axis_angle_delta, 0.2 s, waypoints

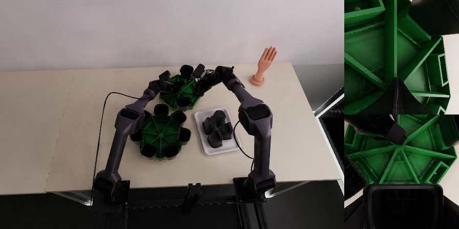R 493 -100 135, 30 38 -88, 83 -56 4, 74. L 560 1 39, 45 -51 -74, 4 -81 58, 0. Camera -178 41 1010, 50 0 -86, -1 -100 -1

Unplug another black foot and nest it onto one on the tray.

right position: -0.1 0.0 0.3; rotation: 0.73 0.68 -0.05 0.5; gripper: 5.7
left position: -1.0 0.2 -2.8; rotation: 0.45 0.87 -0.20 3.4
